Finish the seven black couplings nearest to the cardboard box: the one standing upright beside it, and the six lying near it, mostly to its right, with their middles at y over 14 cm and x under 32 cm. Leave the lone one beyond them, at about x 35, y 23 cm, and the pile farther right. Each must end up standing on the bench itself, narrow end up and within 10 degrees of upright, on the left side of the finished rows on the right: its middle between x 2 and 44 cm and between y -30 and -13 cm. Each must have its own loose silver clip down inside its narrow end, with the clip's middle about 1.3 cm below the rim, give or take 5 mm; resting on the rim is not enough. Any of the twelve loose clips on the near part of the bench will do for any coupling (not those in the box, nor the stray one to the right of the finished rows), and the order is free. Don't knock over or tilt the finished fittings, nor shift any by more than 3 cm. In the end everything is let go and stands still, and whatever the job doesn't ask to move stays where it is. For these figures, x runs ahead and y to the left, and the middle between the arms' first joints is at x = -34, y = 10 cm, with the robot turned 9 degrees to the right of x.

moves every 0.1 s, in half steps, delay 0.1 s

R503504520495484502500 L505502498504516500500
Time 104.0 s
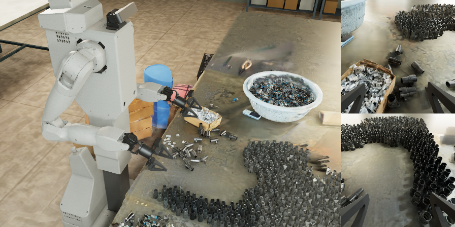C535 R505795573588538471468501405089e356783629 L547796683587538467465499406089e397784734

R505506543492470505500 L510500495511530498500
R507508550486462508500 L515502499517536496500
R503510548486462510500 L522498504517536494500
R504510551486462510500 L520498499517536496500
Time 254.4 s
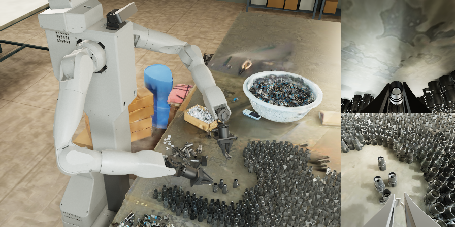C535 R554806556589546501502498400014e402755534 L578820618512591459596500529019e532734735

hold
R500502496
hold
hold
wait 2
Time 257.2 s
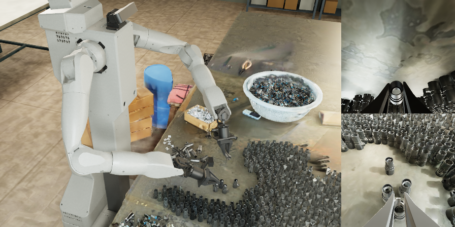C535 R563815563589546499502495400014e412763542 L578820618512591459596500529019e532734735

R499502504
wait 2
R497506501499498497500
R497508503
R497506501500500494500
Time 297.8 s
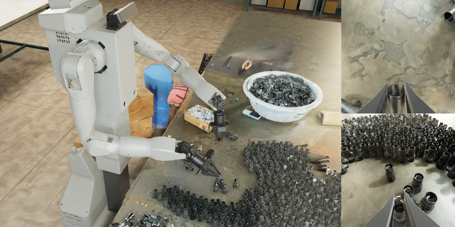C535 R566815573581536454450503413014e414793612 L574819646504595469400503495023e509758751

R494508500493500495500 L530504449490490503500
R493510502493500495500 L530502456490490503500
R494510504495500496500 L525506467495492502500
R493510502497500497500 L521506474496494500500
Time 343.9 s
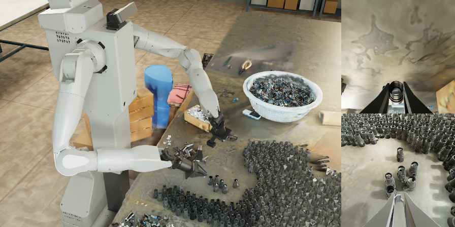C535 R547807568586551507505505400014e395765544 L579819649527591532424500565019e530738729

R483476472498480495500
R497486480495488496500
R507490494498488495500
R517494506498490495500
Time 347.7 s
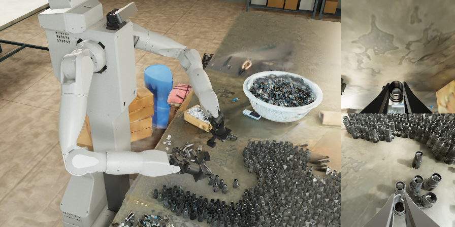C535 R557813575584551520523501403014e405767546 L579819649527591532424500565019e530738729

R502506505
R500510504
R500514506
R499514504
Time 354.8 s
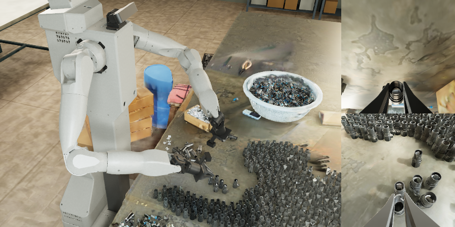C535 R557813574582553520521504402014e406767546 L579819649527591532424500565019e530738729

hold
R499504504
R498506506
R497506507
R498506510
R500504506
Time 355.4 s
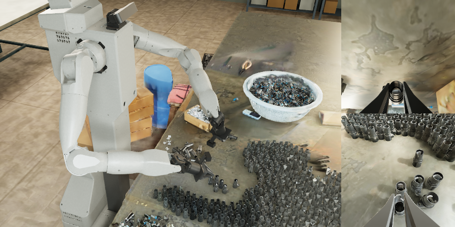C535 R557814575582553520521504402014e406767546 L579819649527591532424500565019e530738729

R499504504
R497504501
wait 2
R500504500
R500506500
R500508500
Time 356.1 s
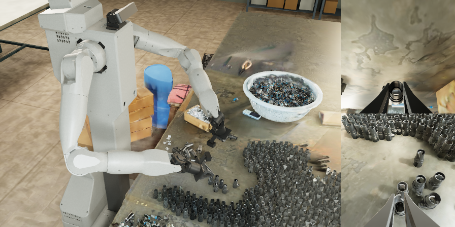C535 R557814576582553520521504402014e406768547 L579819649527591532424500565019e530738729

R501508503
R502504501
hold
hold
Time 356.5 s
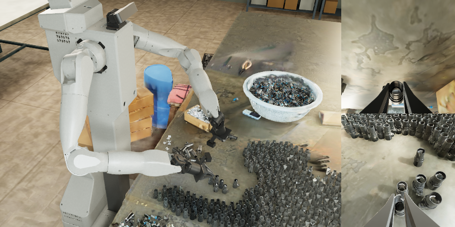C535 R557815576582553520521505402014e407768547 L579819649527591532424500565019e530738729

R497504501
R497504501
hold
R497506501
R497508501501498498500
R497506497500498494500
R497504492502500490500
R496504494502502488500
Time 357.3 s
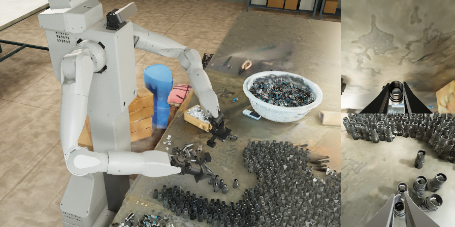C535 R558815576584550521522504403014e406768547 L579819649527591532424500565019e530738729

R494506498505500487500
R494506500505500487500
R494506498502502488500
R494506500502502488500
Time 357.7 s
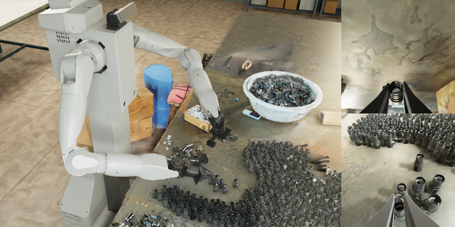C535 R558815575589541523523505403014e404769548 L579819649527591532424500565019e530738729

R495504502503500486500
R496506500503500493500
R496506499
R498506499
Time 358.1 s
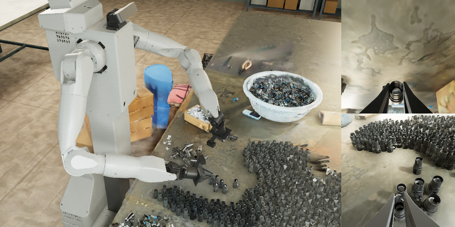C535 R557815575591533523523504403014e403770549 L579819649527591532424500565019e530738729

R496506499
R496506500
R497506501
R497504501
R497504501
R497504501
R497504501
R497504501
R497504501
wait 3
R500502500499500502514
R498502499499500502510
R499502502500500500506
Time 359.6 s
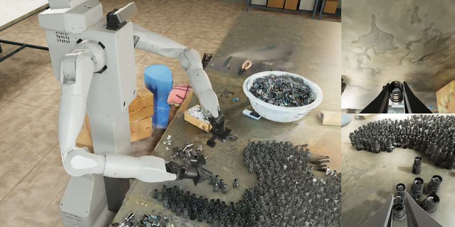C535 R557815575591534522522504403021e402770549 L579819649527591532424500565019e530738729

hold
hold
hold
R493492497
R486484497
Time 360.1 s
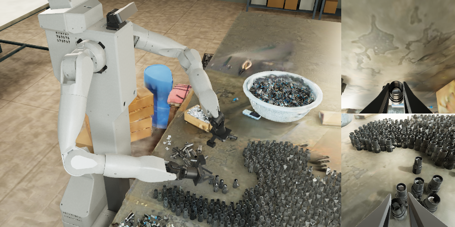C535 R557815575591534523522504403024e402770549 L579819649527591532424500565019e530738729

R473472503494490500500
R468462501488480498500
R471458515484472492500
R479458526481468488500
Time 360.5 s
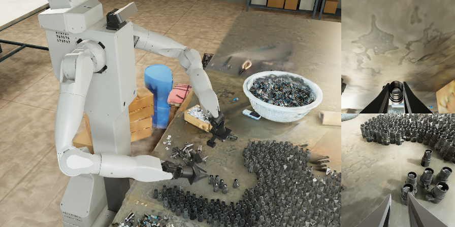C535 R549815578587538530532501405024e398767545 L579819649527591532424500565019e530738729

R480464542481466488500
R486460548483466489500
R491458541481466488500
R491458540481466488500
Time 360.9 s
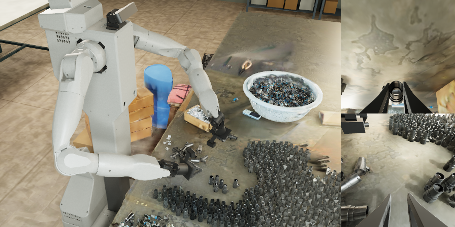C535 R542816588579542545554490416024e397762540 L579819649527591532424500565019e530738729

R493458540482466487500
R491462546482466487500
R491464546481466488500
R490464548481464488500
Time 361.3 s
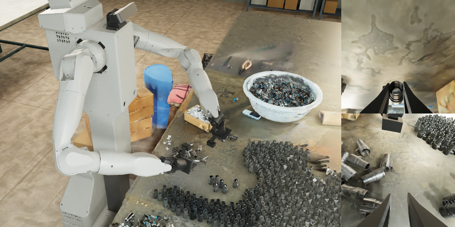C535 R536815597567548557572478434024e399758537 L579819649527591532424500565019e530738729

R492462544481464488500e522492493
R494462545481466488500e523494496
R492466550483466489500
R488468555483464489500
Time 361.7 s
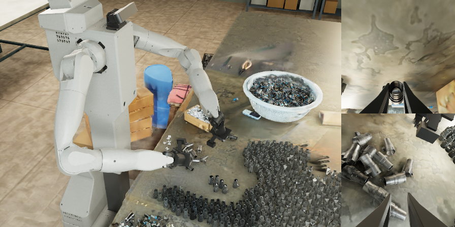C535 R530815606553556564585469457024e402757535 L579819649527591532424500565019e530738729

R492464555483466489500
R494462549481466488500
R494464551481464488500
R493466553480464490500
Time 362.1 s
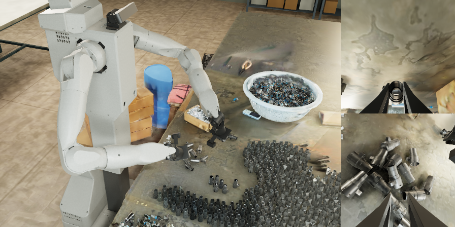C535 R524815616538564566592464483024e407756535 L579819649527591532424500565019e530738729

R493466553480466490500
R492464555481466488500
R492466555481466488500
R490470554480466490500
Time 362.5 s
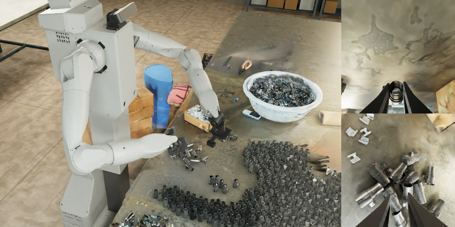C535 R519814626524574563592462511024e414755535 L579819649527591532424500565019e530738729

R492470555480466490500
R491468557480464490500
R492468555480466490500e552508522
R491468557481466488500e553508524
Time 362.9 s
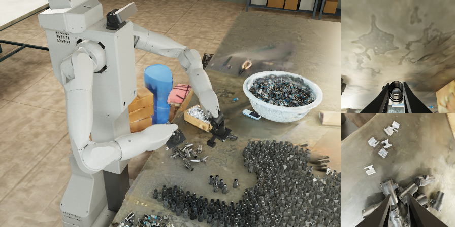C535 R513814635511583554586465537024e423756538 L579819649527591532424500565019e530738729

R488472560481466488500
R484476560479464492500
R493470557478466490500
R495468558479466488500
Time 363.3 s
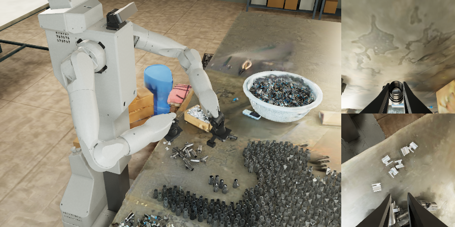C535 R506814645501591541574472561024e432758543 L579819649527591532424500565019e530738729

R493470559479466488500
R488474560478466490500
R488476560478466490500
R490476560478466490500
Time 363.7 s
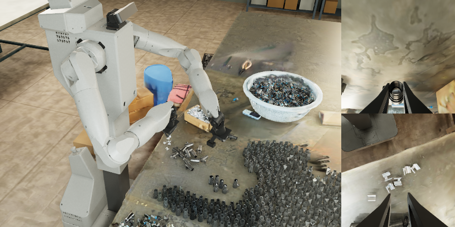C535 R501814655497597524559482579024e444759550 L579819649527591532424500565019e530738729

R495488554484472492500
R500498545490480492500
R508498524496488494500
R511506504498494495500
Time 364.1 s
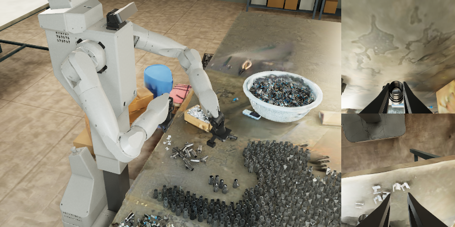C535 R497815664497599513545490589024e453760559 L579819649527591532424500565019e530738729

R515508499500496496500
R515504499
R511502500
R512500502504496495500
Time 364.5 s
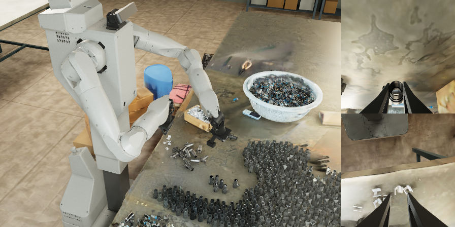C535 R498818664497599511545492589024e454760559 L579819649527591532424500565019e530738729

R510504502
R508500501
R508500501
R512500502
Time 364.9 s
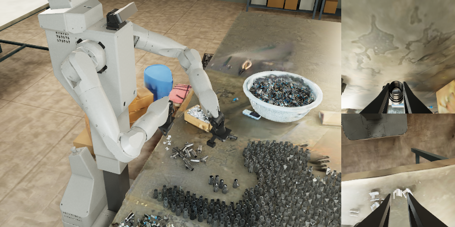C535 R498820664498599512544490589024e453761560 L579819649527591532424500565019e530738729

R513502501
R510498502
R508492501
R510488502
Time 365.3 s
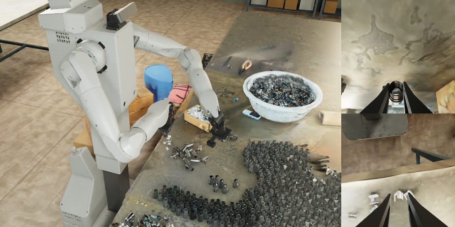C535 R498822664498599512544491589024e453761560 L579819649527591532424500565019e530738729

R510488502
R509486504
R511486504
R510490502
R506494500
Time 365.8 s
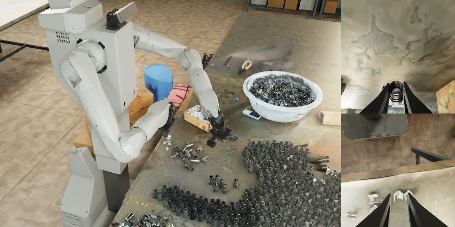C535 R498822664498599512543490589024e452761560 L579819649527591532424500565019e530738729

R504496501
R502496501
hold
hold
hold
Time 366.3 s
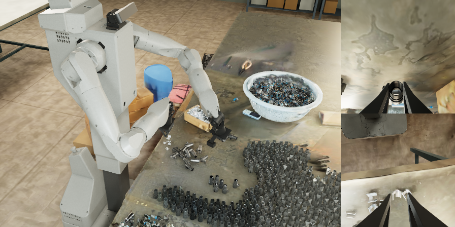C535 R499822664498599512543489590024e453761560 L579819649527591532424500565019e530738729

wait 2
R501508498
R501516498
R498522499
R499522497
R496518499
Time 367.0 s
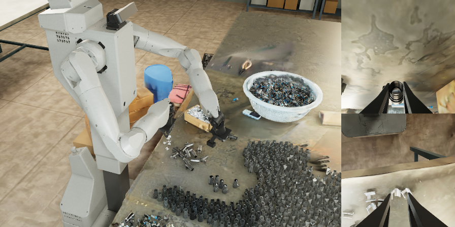C535 R500823664500599513543489590024e452761560 L579819649527591532424500565019e530738729

R496518500e486516510
R496520500e483518511
R491522501
R491516501
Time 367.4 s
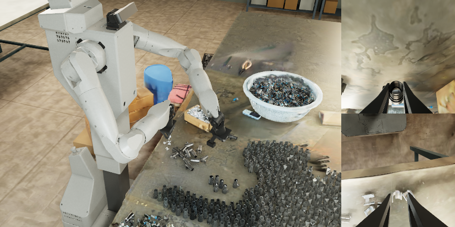C535 R500826663500599513543489590024e451763561 L579819649527591532424500565019e530738729

R496508500
R497504501
R497504501
R497504501
R497504503
R497502503
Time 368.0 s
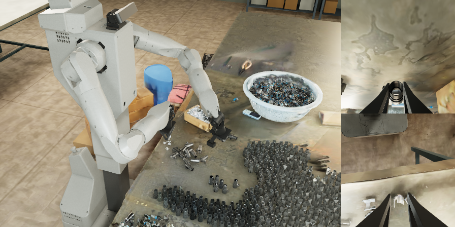C535 R500827663499599512543489590024e450764561 L579819649527591532424500565019e530738729

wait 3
R497502501
R493502502
R495504502
R496506500
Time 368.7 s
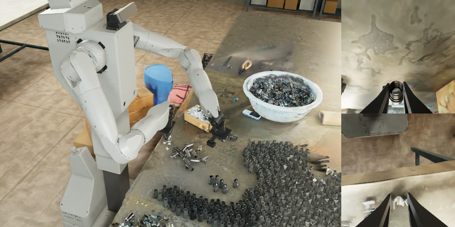C535 R499827664499599512543489590024e450764561 L579819649527591532424500565019e530738729

R496506500499500502495
R496504500499500502495
R497504503500500500494
R499504504502500501494
